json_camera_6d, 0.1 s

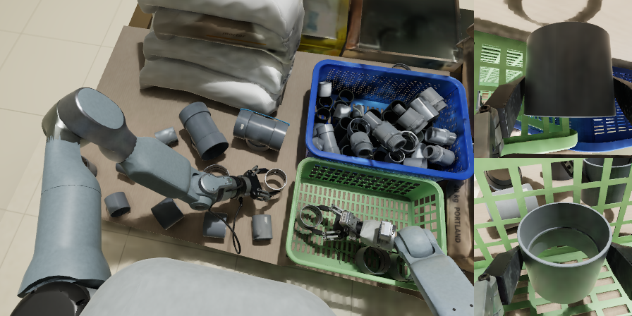R 235 191 948, -85 -15 51, 36 -87 34, 70. L 126 80 995, 78 -4 63, -33 -88 35, 73. Camera 1026, 0 -37 -93
{"right": {"position": [0.235, 0.191, 0.948], "rotation": [-0.391, -0.473, -0.790, 0.356, -0.869, 0.344], "gripper": 0.070}, "left": {"position": [0.126, 0.080, 0.995], "rotation": [-0.540, 0.478, 0.693, -0.328, -0.878, 0.350], "gripper": 0.073}}

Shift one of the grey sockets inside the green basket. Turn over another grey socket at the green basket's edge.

{"right": {"position": [0.235, 0.192, 0.952], "rotation": [-0.392, -0.473, -0.789, 0.356, -0.869, 0.344], "gripper": 0.058}, "left": {"position": [0.124, 0.082, 0.999], "rotation": [-0.541, 0.477, 0.693, -0.328, -0.878, 0.348], "gripper": 0.062}}
